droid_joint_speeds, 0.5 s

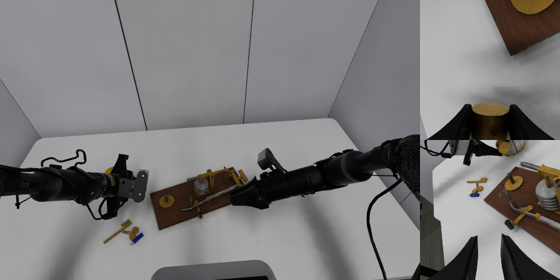R joints 2 111 -45 82 64 -113, 294 -93 126, 8 90 -42, 81 -30 -50, 19. L joints -15 106 -47 21 -3 70, 401 196 61, 58 -18 -80, -77 22 -61, 32. Camera -36 -13 635, 73 -4 -69, -7 -100 -1

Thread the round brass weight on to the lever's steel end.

[0.00, 0.00, 0.00, 0.00, 0.00, 0.00, 0.82, 0.10, 0.17, -0.08, 0.85, -0.68, 0.26, 0.82]
